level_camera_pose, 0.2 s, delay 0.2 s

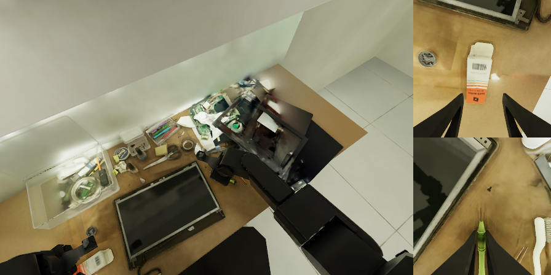R 44 678 230, -18 98 9, 44 -1 90, 12. L -347 606 -59, 6 100 -1, 64 -5 -77, 49. Base. Camera 694, 0 86 50, 100 0 0
R511669308482598509544499590012 L413651235506600499564495423049 B500500500

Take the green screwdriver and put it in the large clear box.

R511669307483598509543499590000 L428645245521598503583483448048
